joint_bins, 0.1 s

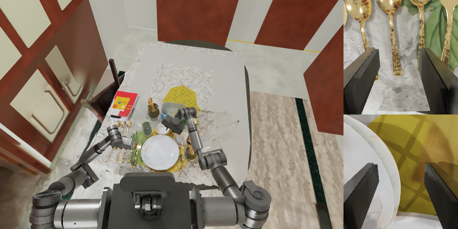R joints 150 -102 -97 -41 10 92 45, 599 -82 32, 14 22 -97, -48 -84 -26, 34. L joints -120 -87 143 -114 -27 123 -53, 431 217 104, 9 -2 -100, -24 -97 0, 28. Camera -110 -49 1316, 55 -4 -83, -2 -100 3

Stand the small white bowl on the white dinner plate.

128 128 128 129 128 127 128 109 128 128 128 128 128 128 128 85
